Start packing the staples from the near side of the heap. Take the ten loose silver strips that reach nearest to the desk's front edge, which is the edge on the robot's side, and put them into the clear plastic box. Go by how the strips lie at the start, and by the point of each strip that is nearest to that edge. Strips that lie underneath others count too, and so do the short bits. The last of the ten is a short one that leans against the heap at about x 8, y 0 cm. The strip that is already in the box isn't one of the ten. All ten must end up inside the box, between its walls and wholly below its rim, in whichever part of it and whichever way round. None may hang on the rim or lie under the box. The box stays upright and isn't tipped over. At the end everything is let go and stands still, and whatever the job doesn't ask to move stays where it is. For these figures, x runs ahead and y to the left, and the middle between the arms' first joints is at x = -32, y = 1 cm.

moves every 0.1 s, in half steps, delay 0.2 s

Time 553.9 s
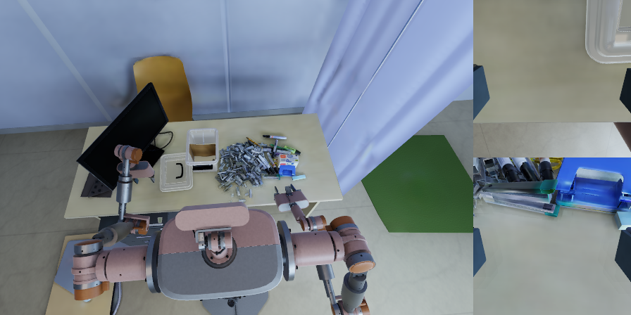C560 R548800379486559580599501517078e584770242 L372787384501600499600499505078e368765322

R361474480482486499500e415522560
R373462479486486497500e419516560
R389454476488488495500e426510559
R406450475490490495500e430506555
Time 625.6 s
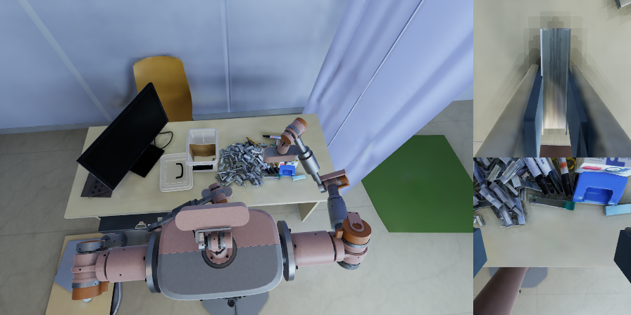C560 R539758392500598518600499506077e587746359 L466812368499598518600500509011e401769317

L500490500
L500480500
L498454500e518496501
L500432502e525490508
L498416522498500496490
L491406539496502494490
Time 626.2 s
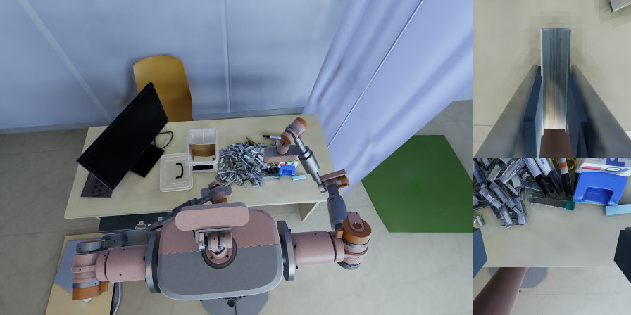C560 R539758392500598518600499506077e587746359 L465806367498598517600501509011e403768318

L485414565495500490490
L482426583493500487490e476444582
L477434591493500487490e459436589
L473434594495502488490
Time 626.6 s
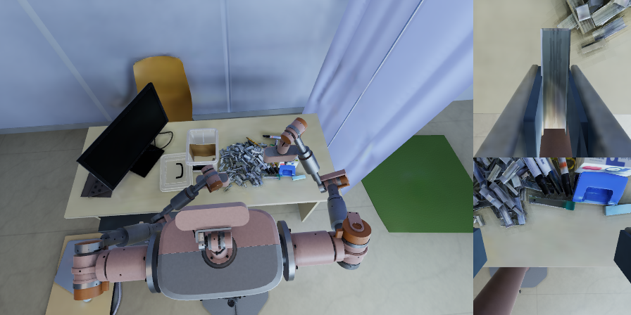C560 R539758392500598518600499506077e587746359 L464789377504599514600495507011e405761327

L471434596495502490490
L473436592493500489490e463422573
L475436590493500487490e454412575
L473436590493502487490
